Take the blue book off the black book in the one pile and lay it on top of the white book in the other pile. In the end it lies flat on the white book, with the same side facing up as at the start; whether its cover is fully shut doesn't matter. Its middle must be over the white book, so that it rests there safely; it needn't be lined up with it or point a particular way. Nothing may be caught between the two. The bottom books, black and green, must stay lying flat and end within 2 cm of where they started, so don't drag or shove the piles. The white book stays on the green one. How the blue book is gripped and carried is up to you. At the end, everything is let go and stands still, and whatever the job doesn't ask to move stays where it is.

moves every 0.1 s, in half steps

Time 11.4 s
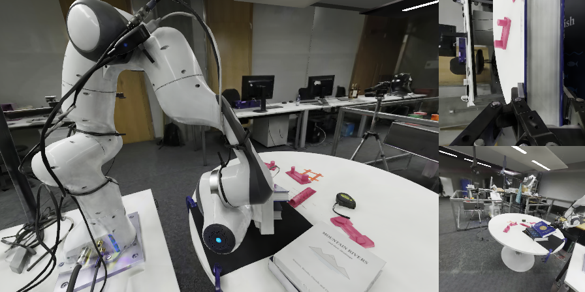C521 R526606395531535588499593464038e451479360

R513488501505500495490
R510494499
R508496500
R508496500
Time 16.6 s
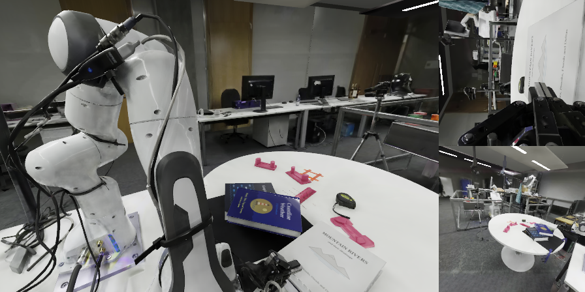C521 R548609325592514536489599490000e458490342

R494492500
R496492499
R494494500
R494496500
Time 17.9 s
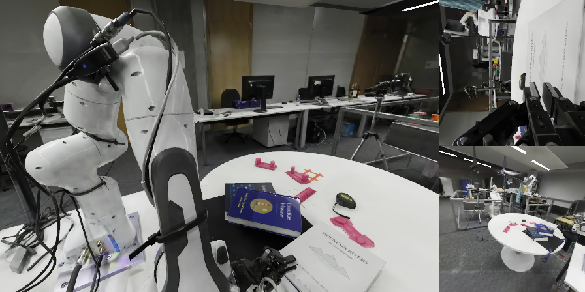C521 R544608328592515537488599491016e456488343

R424490587482476509540
R426494601477468513540
R434494607473464514540
R447498608470462512540
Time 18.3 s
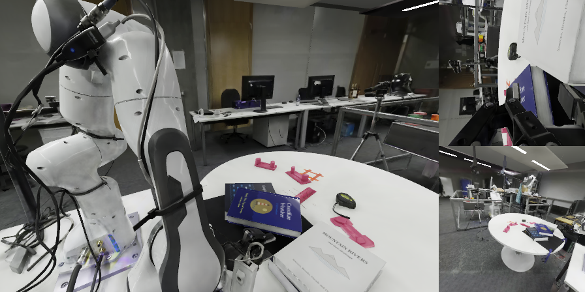C521 R534608342583525550483596480052e450482347

R455504608470460512539
R462514610470460512530
R467522613470460512521
R475530613474464511512
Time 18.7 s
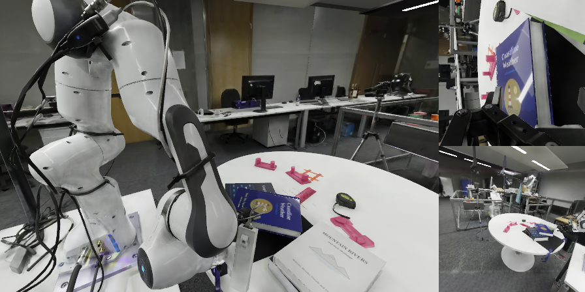C521 R528611358569539561480591463085e446477353

R483536611475468509500
R491540596483476505500
R495540580488484503500
R501536556494492500500
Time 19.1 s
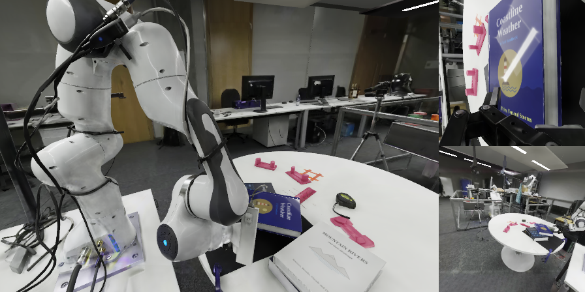C521 R525615371559547565481587455087e446476358

R506536538
R510530520
R509524512
R512518507
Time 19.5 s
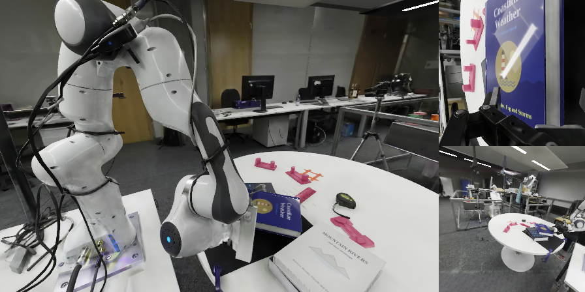C521 R525617375558548566482587454087e448477359

R514514505
R514512505
R514512505
R512512505
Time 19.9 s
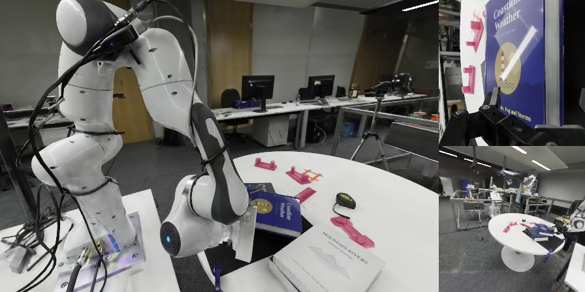C521 R525618376559547565482587453087e448478359

R509510504
R509508502
R506504500
R504500499
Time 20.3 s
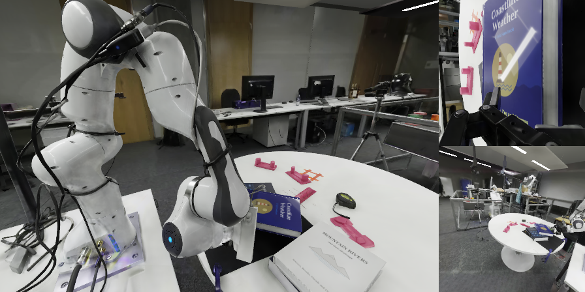C521 R526619376559548565483586453087e450479360

hold
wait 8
R506506509504498499500
R515514517510496497500
R524520527513496494500
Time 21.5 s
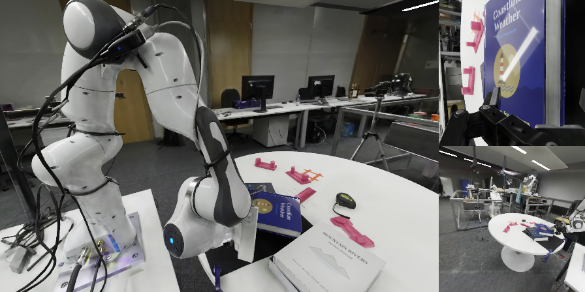C521 R527619377559547566483587453087e450479360

R529530531515496496500
R534532532515498496500
R536530534517498493500
R538522531515500494500
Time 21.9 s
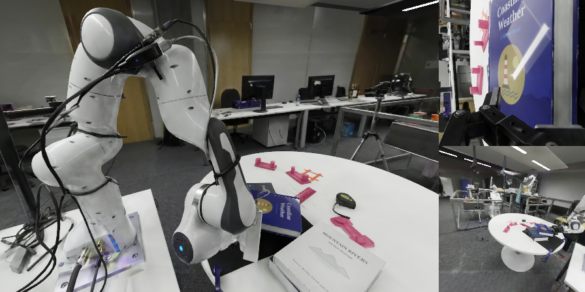C521 R531622383559540570486591460087e457484360

R535518530515500494500
R531514523513500494500
R526510520511500495500
R520508511509502495500
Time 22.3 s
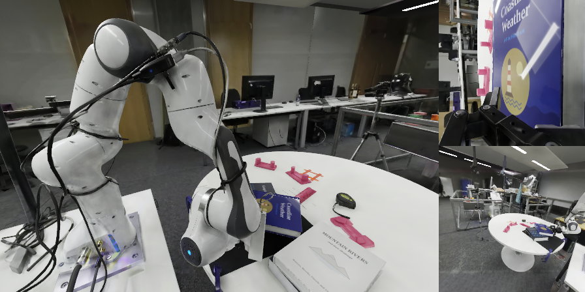C521 R534623387560535572488593465087e461487360

R514506505507502496500
R508504500505502496460
R505502496503500497460
R505500496503500497460
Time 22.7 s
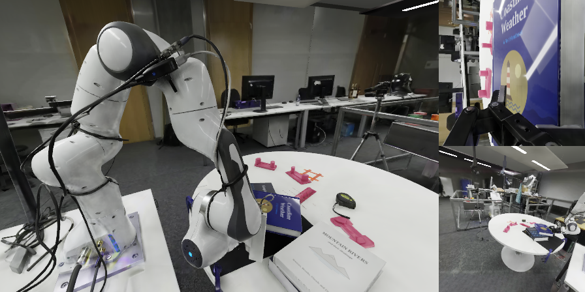C521 R535624387560534572488593466070e462489360

R506496498503500497460
R508482506507498496460
R509474510509498495460
R509468510509498495460
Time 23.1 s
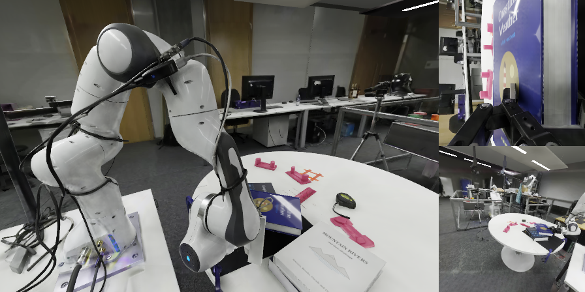C521 R535624386561532572488594468053e463489359

R506462509510498497460
R506456509512498497460
R505450509514498496460
R505444511514498496460
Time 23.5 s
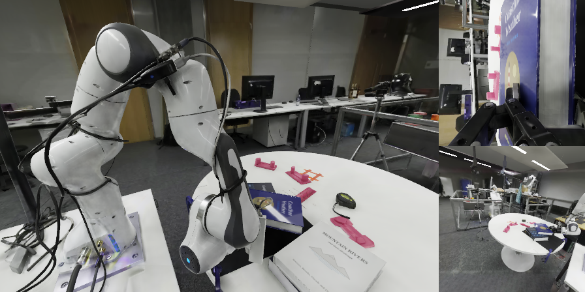C521 R536621386562528573491595471047e462489358

R503440512514496498460
R501434512512496499460
R499426511509496502460
R496424509507496502460
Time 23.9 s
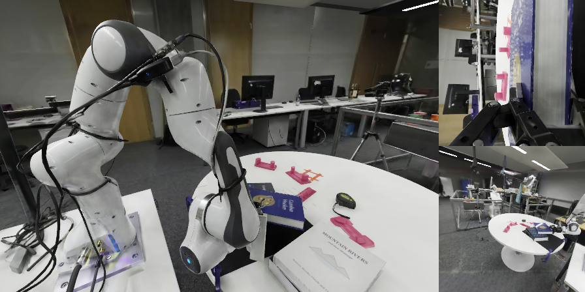C521 R537617387563524574492596475040e461488357

R496424509505496503460
R496436507505498503461
R493446506504498501463
R493448506504498501463
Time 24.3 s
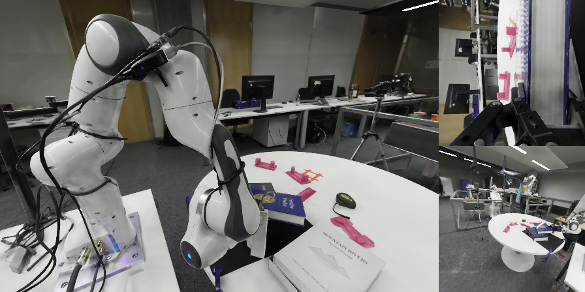C521 R537615387562525574492596475038e459486358

R493448506506498500463
R493448506
R493448506
R495450505
R499452504
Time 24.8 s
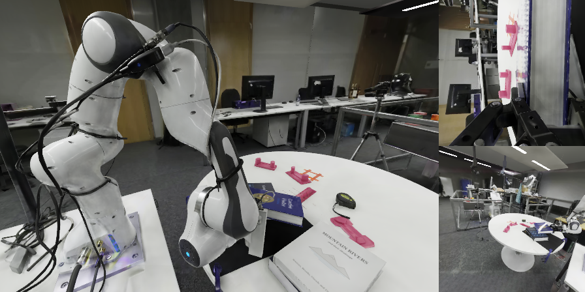C521 R535614387561526575489596476038e457485358

R505456503503498495490
R508464500502498493490
R510474499502500493490
R512482497503500495490
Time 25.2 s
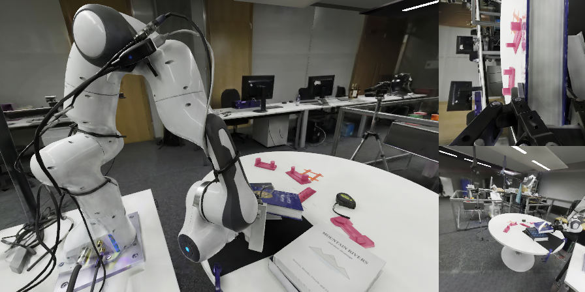C521 R535609388561525575490596476038e454482358

R512490497
R510496497
R508498498
R506498500
